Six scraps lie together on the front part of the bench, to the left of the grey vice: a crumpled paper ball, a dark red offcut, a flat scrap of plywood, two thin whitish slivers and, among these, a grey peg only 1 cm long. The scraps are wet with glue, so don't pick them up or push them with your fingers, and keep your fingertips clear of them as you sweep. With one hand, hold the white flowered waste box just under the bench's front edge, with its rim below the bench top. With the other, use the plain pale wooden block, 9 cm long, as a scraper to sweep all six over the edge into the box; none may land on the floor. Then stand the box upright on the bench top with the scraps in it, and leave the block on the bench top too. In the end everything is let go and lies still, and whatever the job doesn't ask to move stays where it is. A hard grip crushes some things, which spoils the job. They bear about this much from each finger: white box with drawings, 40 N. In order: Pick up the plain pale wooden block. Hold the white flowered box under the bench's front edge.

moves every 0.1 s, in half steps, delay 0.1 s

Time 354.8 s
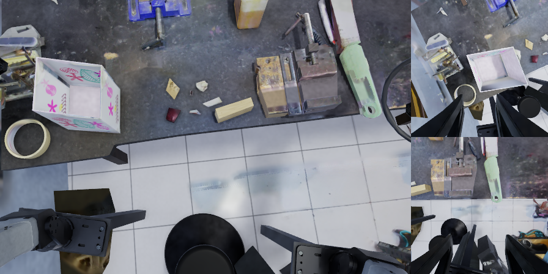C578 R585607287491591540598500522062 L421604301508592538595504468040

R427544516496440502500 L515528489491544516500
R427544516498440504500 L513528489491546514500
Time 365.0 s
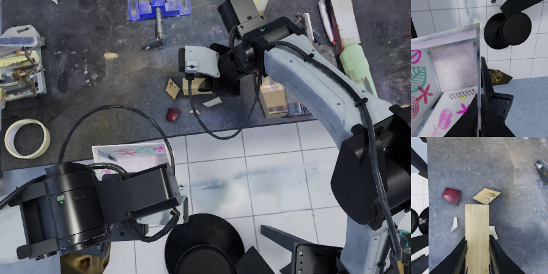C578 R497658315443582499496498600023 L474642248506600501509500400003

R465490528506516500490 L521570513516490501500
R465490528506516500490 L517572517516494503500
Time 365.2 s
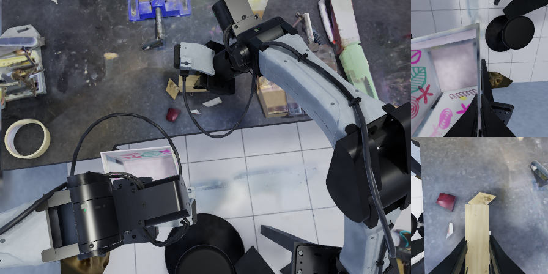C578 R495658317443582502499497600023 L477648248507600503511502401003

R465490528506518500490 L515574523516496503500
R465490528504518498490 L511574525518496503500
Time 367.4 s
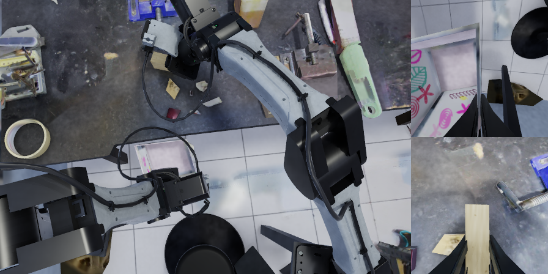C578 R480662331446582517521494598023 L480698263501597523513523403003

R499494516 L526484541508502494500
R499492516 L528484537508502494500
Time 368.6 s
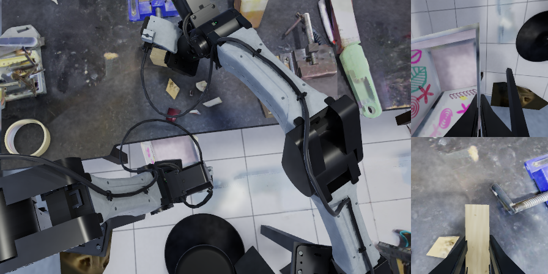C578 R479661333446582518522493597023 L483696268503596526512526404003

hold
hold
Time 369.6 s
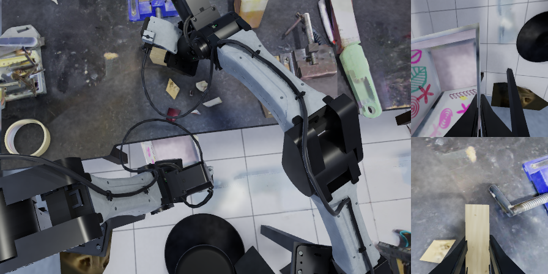C578 R479664333445581520522491597023 L483696268503596527512526404003

R500532468494494498490
R494520454496488498490
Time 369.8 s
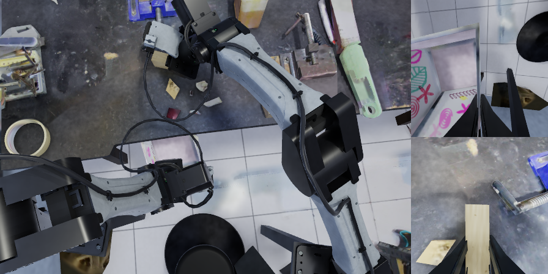C578 R480667333445581519521491597023 L483696268503596527512526404003

R489510437496484498490
R490510421494480498490
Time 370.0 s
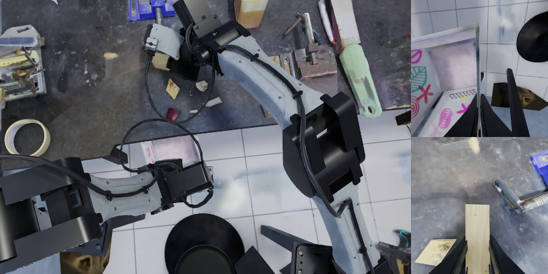C578 R480667332445581520519489598023 L483696268503596527512526404003

R485510407492476498490
R481510397492474498490
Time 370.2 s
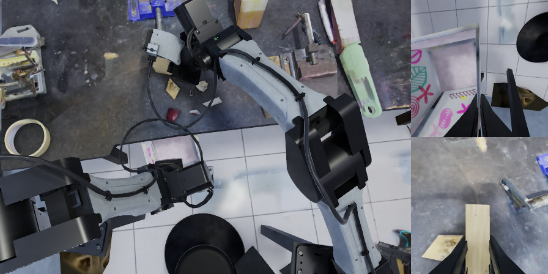C578 R480667328444581518516489598023 L484696268503596527512526404003

R479510393492472498490
R479510393492472500490
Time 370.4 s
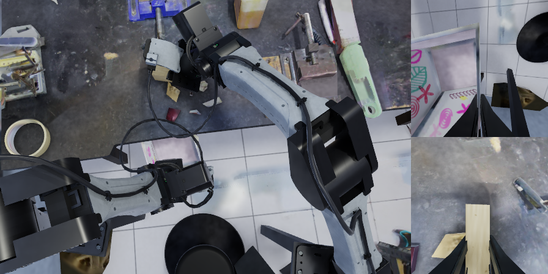C578 R479667322444582515511489599024 L484696268504596527512526404003

R483510393492472500490
R487510393492472500490
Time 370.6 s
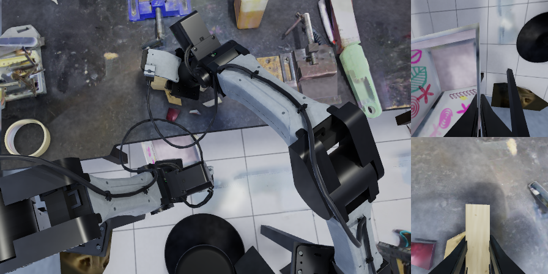C578 R478667317443581512505489599024 L484696268504596527512526404003

R491510391490472497490
R491510393490472497490
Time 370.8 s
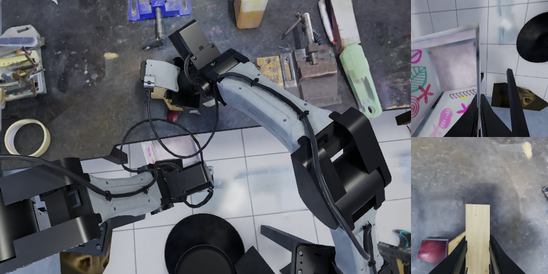C578 R478667311443582509500489599024 L484696268504596527512526404003

R495510394492472500490
R499512392492472500490
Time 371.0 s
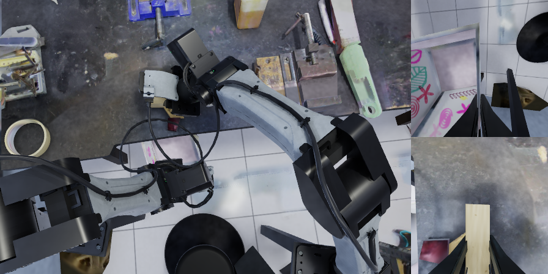C578 R478667306442582506494489599024 L484696268504596527512526404003

R501512394492472500490
R503514396490472497490
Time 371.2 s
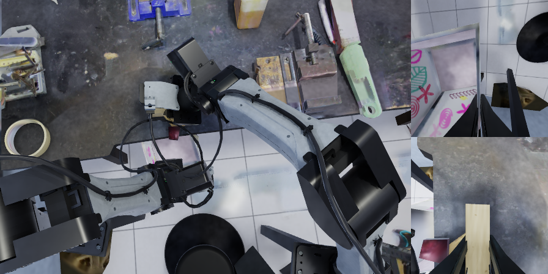C578 R478667300442581503489489599024 L484696268504596527512526404003

R503512408492476498490
R504508418492480498490
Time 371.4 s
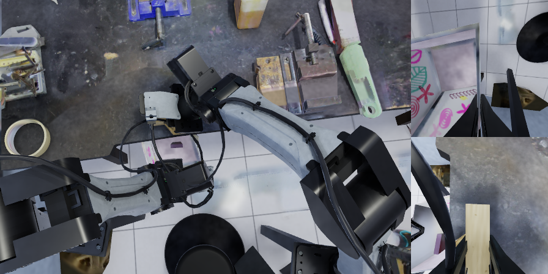C578 R478667295442581500483489598023 L484696268504596527512526404003

R507488440490486497490
R510466460492490498490
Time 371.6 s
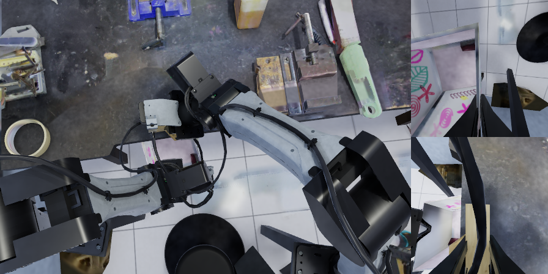C578 R479667292442582497481490598024 L484696268504596527512526404003

R515444489494494500490 L506500500
R513424517 L512500501
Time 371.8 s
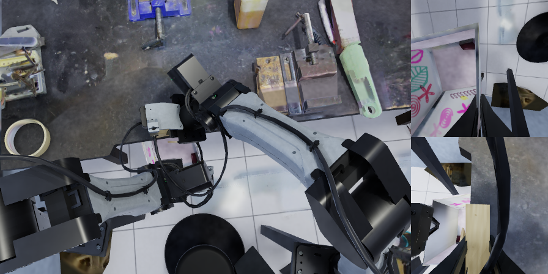C578 R481667289446584492479496598024 L484696268504596527512526404003

R516422549506502508490 L530502504
R518430573509506512490 L542506502
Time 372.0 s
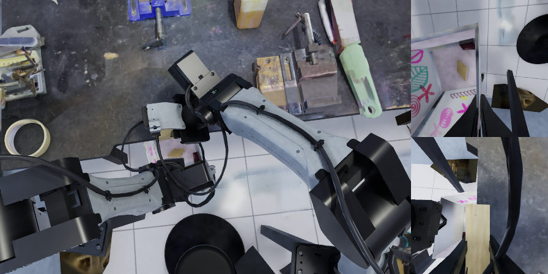C578 R483663292447584492479496598024 L486694269505596527513527404003

R528450576505510510490 L554512503
R528468574502508508490 L556516501500500506500
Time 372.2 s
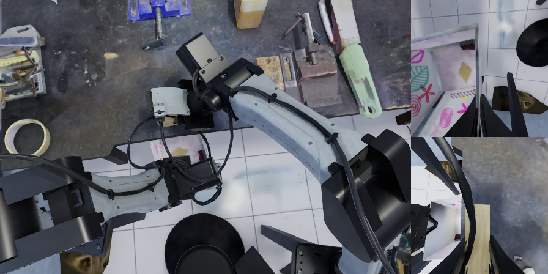C578 R486659299445583497483493598024 L491694270506596527513526404004

R528484572500508506490 L560516501500500506500
R531496568498508504490 L558518501500498506500
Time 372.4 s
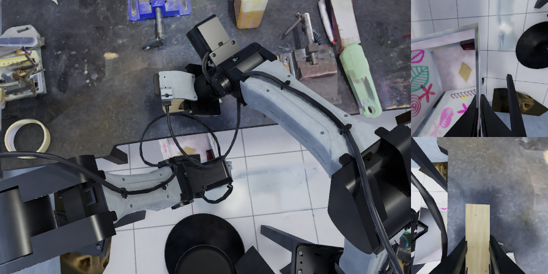C578 R489657307444583500487492599023 L498694271506596527512526404004

R533496568498508504490 L554520503500498506500
R531490570500508506490 L548520500500498506500
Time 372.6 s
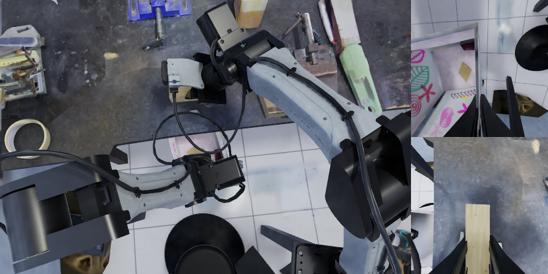C578 R493658313445584501491493599023 L503693272506596526512525404004

R516490545500504506490 L526522497502498506500
R510494539498504506490 L510522495502498506500
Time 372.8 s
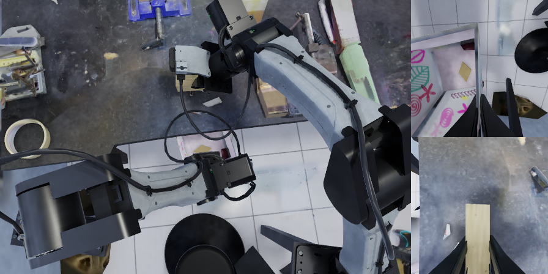C578 R496658319445583504494492599023 L508693272507596526512525404004

R506496534498502506490 L498522494502498508500
R506498538498502506490 L496522496502498508500
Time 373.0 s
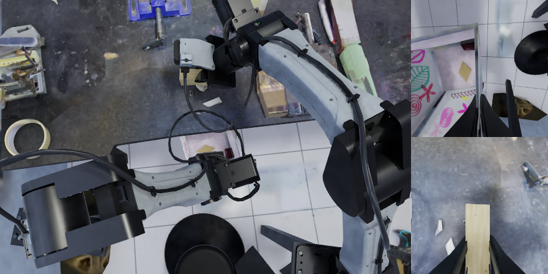C578 R497658322445583504495492600023 L509693272507596526513525404004

R507498524498502506490 L494522496502498508500
R499500520 L492522496502498508500
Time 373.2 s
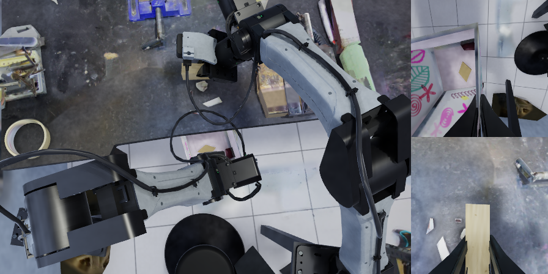C578 R499659325445583505497492600023 L509693272507596526513525404004

R493502516498498506490 L490522495502498508500
R491504518 L490522495502498508500
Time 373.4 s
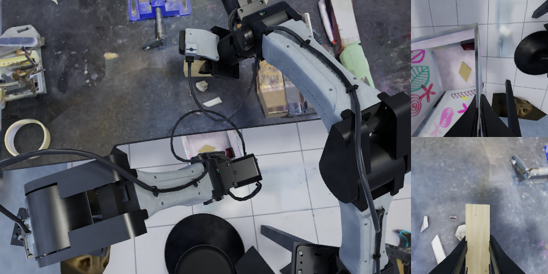C578 R499659326445583505497492600023 L509693272507596526513525404004

R495506514 L490522494502500508500
R495502514 L490524494502500508500
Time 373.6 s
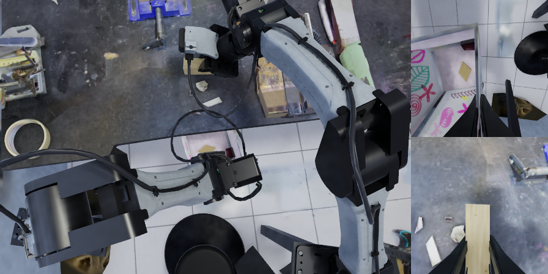C578 R499661328445583505497492600023 L509694272506596527513526404004

R494500510498500506490 L490520495500500506500
R492500510 L492512498
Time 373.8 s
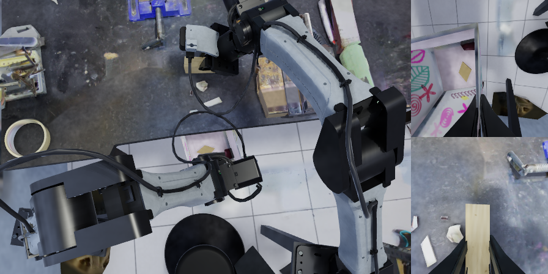C578 R499662329445583505497492600023 L508696272504596527512526404004

R492502510 L498504500
R492500510
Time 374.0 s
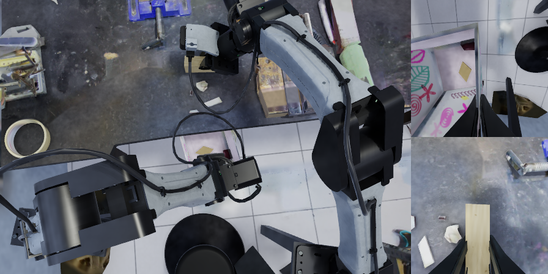C578 R499662330444583505497492600023 L508696272504596527512526404004

R492498504
R492494500
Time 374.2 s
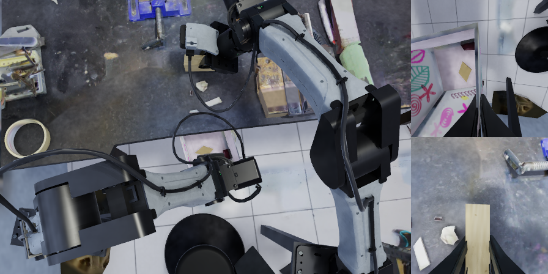C578 R499663331444583505498492600023 L508696272503596527512526404004

R492492498
R492492498
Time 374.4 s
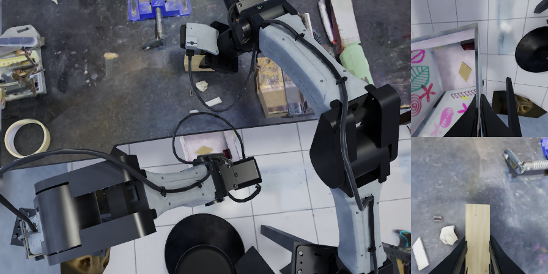C578 R499663331444583505498492600023 L508696272503596527512526404004

R492492498
R494494498
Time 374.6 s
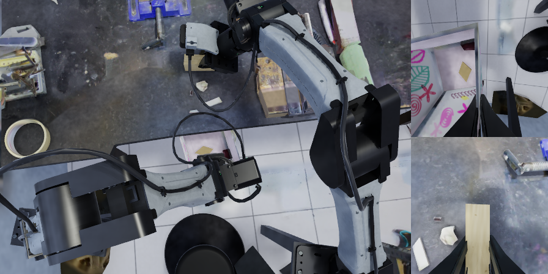C578 R498662331443582505497492600023 L508696272503596527512526404004

R496496498
hold
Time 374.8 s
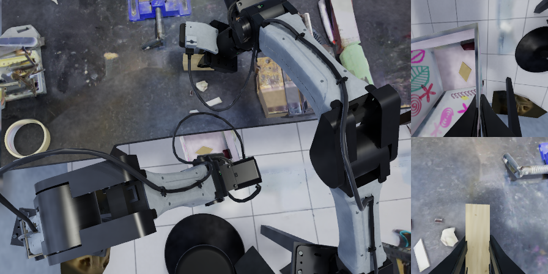C578 R498662331443582504497492600023 L508696272503596527512526404004

hold
hold
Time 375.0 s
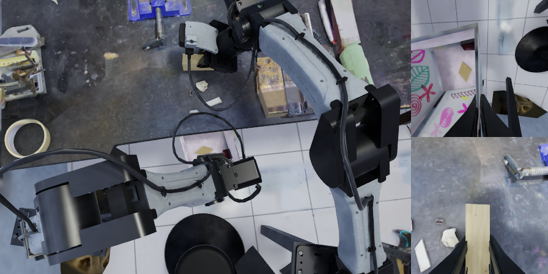C578 R498662331442582504497493600023 L508696272503596527512526404004

hold
R500508500
R500514500
R498528500
R498540498
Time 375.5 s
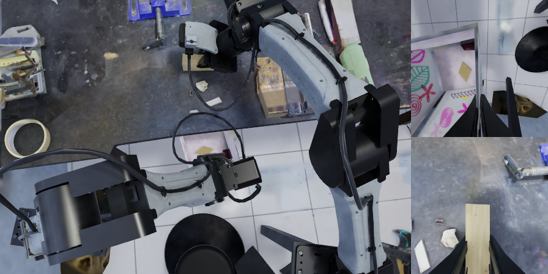C578 R497662332442581505497491600023 L508696272503596527512526404004

R503544486
R505546474494498496490
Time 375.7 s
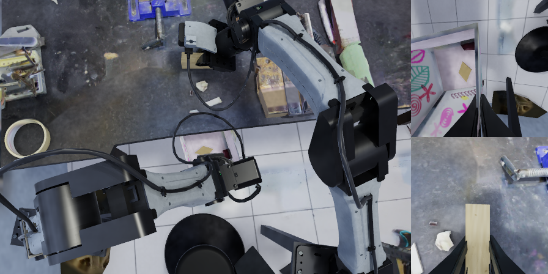C578 R497664332441581506497490599023 L508696272503596527512526404004

R504534460494496496490
R500518452498492498490
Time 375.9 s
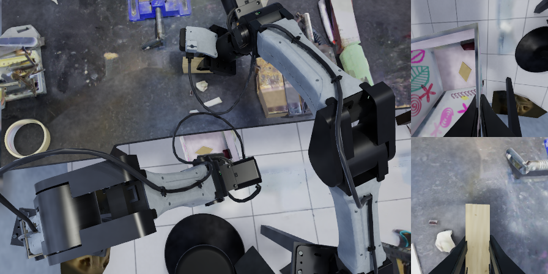C578 R498667331442581505497492600024 L508696272503596527512526404004

R503510434498490498490
R506512418494488496490
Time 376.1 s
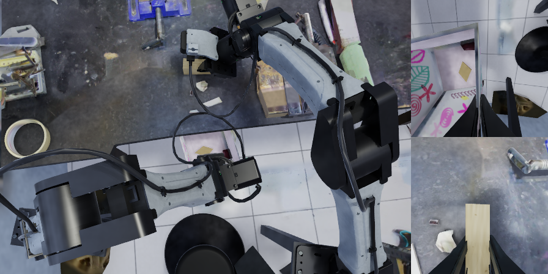C578 R498667329441580505496491599023 L508696272503596527512526404004

R505510410494486494490
R501510408496484494490
